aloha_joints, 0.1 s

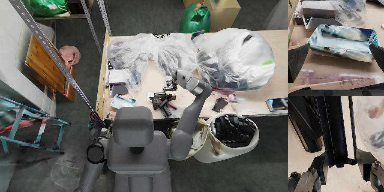R joints 52 64 -127 68 54 -12 -42, 634 -315 94, 19 -7 -98, 98 2 19, 43. L joints 113 -69 -34 -133 -16 3 -1, 362 219 135, 95 -16 -27, -16 -99 1, 88. Camera -177 -49 1339, 51 2 -86, 0 -100 -2
[1.968, -1.201, -0.595, -2.321, -0.272, 0.053, -0.018, 1.00, 0.907, 1.110, -2.209, 1.183, 0.942, -0.210, -0.727, 0.49]

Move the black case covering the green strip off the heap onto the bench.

[1.968, -1.201, -0.595, -2.321, -0.272, 0.053, -0.018, 1.00, 0.853, 1.043, -2.180, 1.056, 0.930, -0.138, -0.824, 0.00]
